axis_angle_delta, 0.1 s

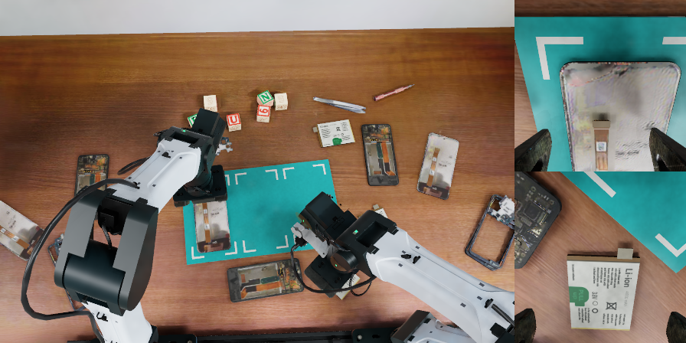R 154 -122 60, 0 0 -100, 70 -72 0, 82. L 308 141 33, -3 1 -100, 12 -99 -1, 60. Camera 37 46 907, 35 -3 -94, -3 -100 1

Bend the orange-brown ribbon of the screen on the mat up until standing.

right position: 0.0 0.0 0.0; rotation: -0.71 -0.23 -0.67 0.1; gripper: 8.1
left position: -0.2 0.0 -0.6; rotation: -0.11 -0.99 -0.02 0.2; gripper: 3.0
